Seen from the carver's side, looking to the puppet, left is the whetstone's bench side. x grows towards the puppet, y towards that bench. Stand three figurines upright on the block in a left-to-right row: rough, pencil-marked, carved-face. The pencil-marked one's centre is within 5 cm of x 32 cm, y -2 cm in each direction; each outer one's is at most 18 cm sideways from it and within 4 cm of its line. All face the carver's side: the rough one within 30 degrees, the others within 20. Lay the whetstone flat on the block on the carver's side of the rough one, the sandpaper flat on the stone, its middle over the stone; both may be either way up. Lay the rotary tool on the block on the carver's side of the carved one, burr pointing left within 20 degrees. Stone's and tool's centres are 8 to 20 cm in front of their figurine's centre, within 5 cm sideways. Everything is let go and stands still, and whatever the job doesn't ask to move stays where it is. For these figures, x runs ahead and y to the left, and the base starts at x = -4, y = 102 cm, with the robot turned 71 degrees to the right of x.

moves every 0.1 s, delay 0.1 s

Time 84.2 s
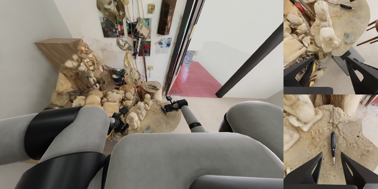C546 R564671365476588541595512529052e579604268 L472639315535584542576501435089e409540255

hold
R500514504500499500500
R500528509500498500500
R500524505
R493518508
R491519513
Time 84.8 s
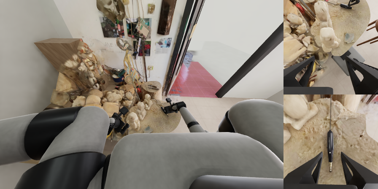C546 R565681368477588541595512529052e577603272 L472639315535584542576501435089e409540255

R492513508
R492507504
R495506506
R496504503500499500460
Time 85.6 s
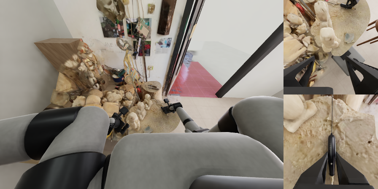C546 R563687371476588541595512530022e574601277 L472639315535584542576501435089e409540255

R499499500500500500479
R499491501
R499482502
R498476504
R502478503
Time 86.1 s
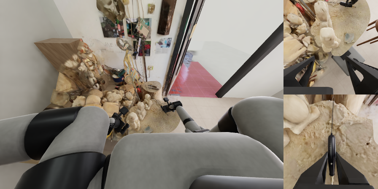C546 R561681373476588541594512531022e574601277 L472639315535584542576501435089e409540255

R501488500
R500497498
R500501497
R500501497
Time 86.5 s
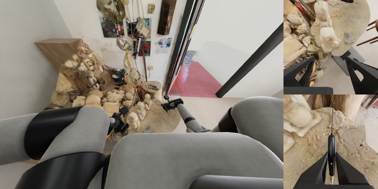C546 R562678373476588541595511531022e576601276 L472639315535584542576501435089e409540255

R500500498
hold
hold
hold
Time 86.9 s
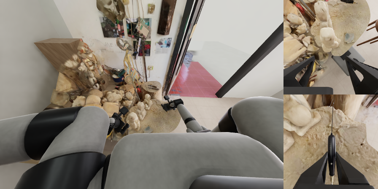C546 R562678373476588541595512530022e575602276 L472639315535584542576501435089e409540255

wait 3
R498500501500507499490
R496501503501515498490
R489502504501518499490
R485501504501517500490
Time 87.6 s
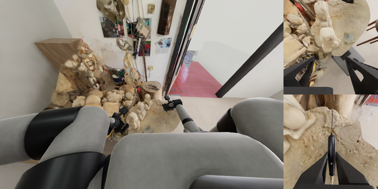C546 R562679373487588545599507514022e569603275 L472639315535584542576501435089e409540255

R488501504501518500490
R491502503501518499490
R489503503501518499490
R489502504501518498490
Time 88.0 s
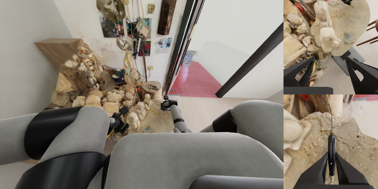C546 R559678375501588548599505489022e555605276 L472639315535584542576501435089e409540255

R491504503501518498490
R492503503502517499490e460488512
R492503502501517499490e460485514
R487504502501518500490
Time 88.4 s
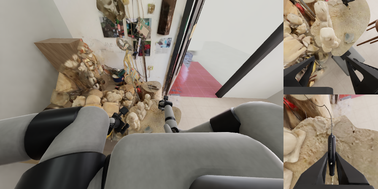C546 R559681375517587547593502462022e543602280 L472639315535584542576501435089e409540255

R486507503501510500490
R491504507502503500490
R497505505e494488513
R498507501e494488512
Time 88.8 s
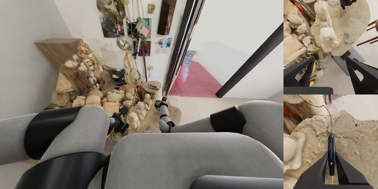C546 R557684375523586545589501453022e538598284 L472639315535584542576501435089e409540255

R491504503
R490501506
R496501505
R499503502
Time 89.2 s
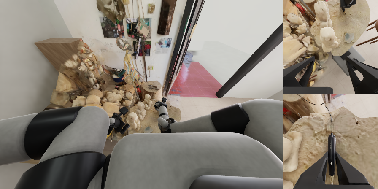C546 R555686375522586545589502454022e537595287 L472639315535584542576501435089e409540255

R499504501e499492509
R500503501e499491508
R497500503
R493500502500499500522
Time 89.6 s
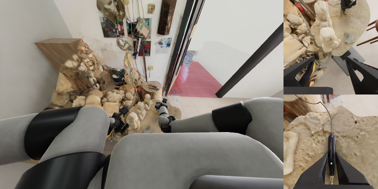C546 R556688375522587545588501453023e537594289 L472639315535584542576501435089e409540255

R495498503500500500522
R498498502501500500518
hold
R498500500
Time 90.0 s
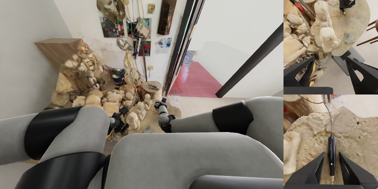C546 R556687376522586545588501453042e537593290 L472639315535584542576501435089e409540255

R497500500
R497500501
hold
hold
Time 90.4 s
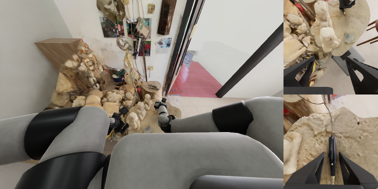C546 R555688376522586546589502454042e537593289 L472639315535584542576501435089e409540255

hold
hold
R503478501500498500506
R505457503500495500506
R509450499500490501520
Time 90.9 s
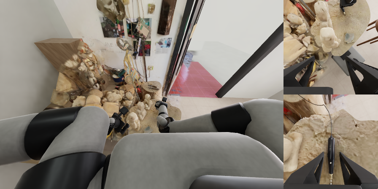C546 R558679377522586547590501457047e534595285 L472639315535584542576501435089e409540255

R512457493499485502518
R514481489498492500510
R511502488498499498500e511509491
R500507493e507505495
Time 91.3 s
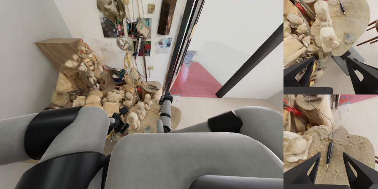C546 R561666376514586550595502469065e532600278 L472639315535584542576501435089e409540255

R499503497
hold
R498501499
hold
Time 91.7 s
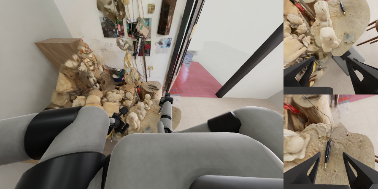C546 R561668375514586549595502469065e533601277 L472639315535584542576501435089e409540255

hold
hold
hold
hold
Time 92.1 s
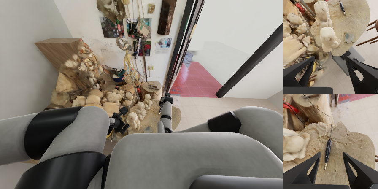C546 R561668375514586549595502469065e533601277 L472639315535584542576501435089e409540255

hold
hold
hold
hold
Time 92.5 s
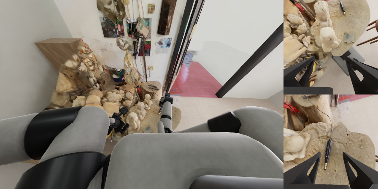C546 R561668375514586549595502469065e533601277 L472639315535584542576501435089e409540255

hold
hold
hold
hold
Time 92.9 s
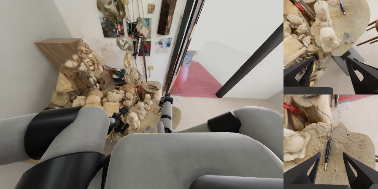C546 R561668375514586549595502469065e533601277 L472639315535584542576501435089e409540255

hold
hold
hold
hold
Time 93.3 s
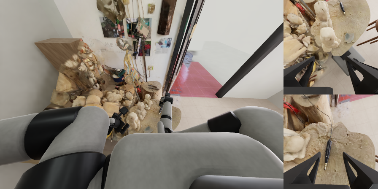C546 R561668375514586549595502469065e533601277 L472639315535584542576501435089e409540255

done
